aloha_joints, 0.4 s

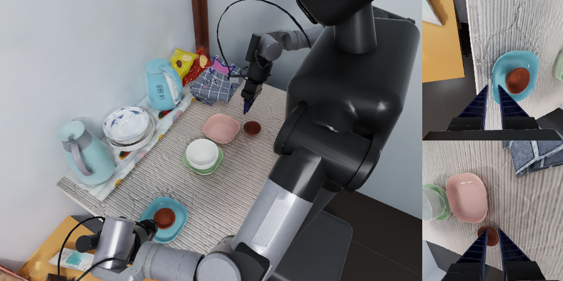R joints -22 -58 32 -113 -67 71 -49, 292 -192 72, 11 34 -93, -1 -94 -34, 26. L joints -11 54 2 -69 76 78 107, 315 431 37, 17 -34 -92, 0 -94 35, 25. Camera 16 545 894, 31 -51 -80, -86 -52 0
[-0.190, 0.940, 0.042, -1.200, 1.331, 1.366, 1.875, 0.25, -0.384, -1.019, 0.556, -1.979, -1.169, 1.236, -0.849, 0.25]

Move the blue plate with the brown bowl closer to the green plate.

[-0.206, 0.921, 0.028, -1.172, 1.315, 1.342, 1.889, 0.00, -0.264, -1.090, 0.498, -2.073, -1.253, 1.286, -0.885, 0.25]
